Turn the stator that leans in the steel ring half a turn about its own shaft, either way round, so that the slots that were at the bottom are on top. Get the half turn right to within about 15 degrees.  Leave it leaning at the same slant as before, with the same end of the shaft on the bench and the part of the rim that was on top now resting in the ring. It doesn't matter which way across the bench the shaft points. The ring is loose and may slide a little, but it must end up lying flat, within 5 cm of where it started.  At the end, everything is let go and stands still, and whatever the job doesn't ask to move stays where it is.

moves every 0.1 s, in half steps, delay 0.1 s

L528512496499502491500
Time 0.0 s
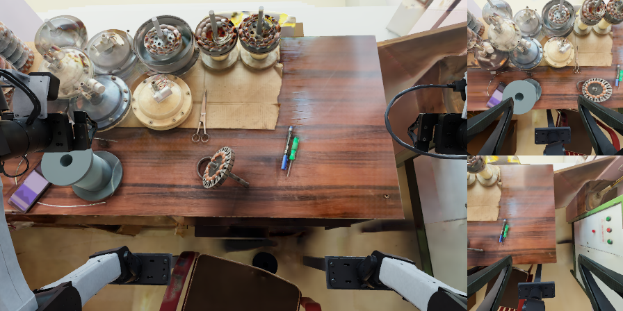C572 R594635303500591542600502497098 L415631309501586551600499500098

L556524496497502483500
L580534492497504476500
L564520493501502478500
L562518494503498475485
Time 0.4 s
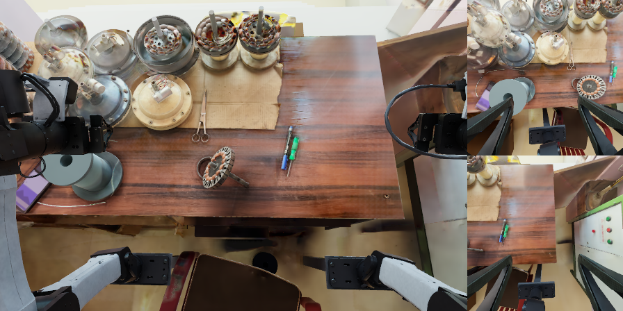C572 R594635303500591542600502497098 L422636308507588547600493497098

L568520495504498472485
L586532494500502467492
L566520496500500474500
L564520500502500473485
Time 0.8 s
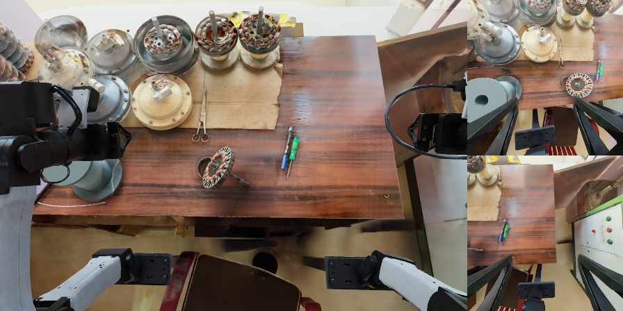C572 R594635303500591542600502497098 L432641307517587545598482497084

L567526501503500470485
L580540495501502464492
L562524497501500471500
L562522501503500470485
